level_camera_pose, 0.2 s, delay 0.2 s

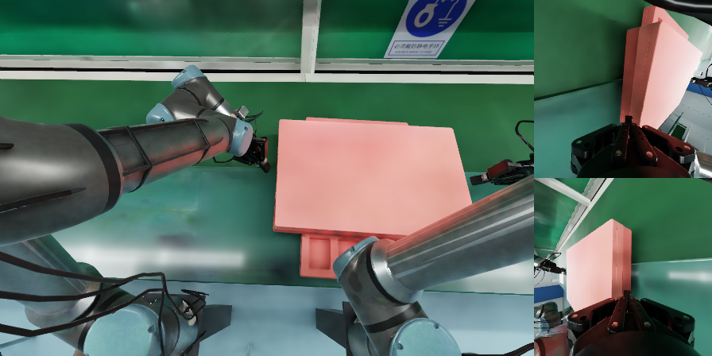R 561 658 298, -69 73 6, 72 69 -6, 0. L -21 655 344, 60 67 -44, 74 -67 -1, 0. Camera 754, -2 90 43, 100 3 0
R640665324431573506572569494000 L495664336560567456574433499000

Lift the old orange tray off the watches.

R640663324439579505579562494000 L495663335557580480581441494000
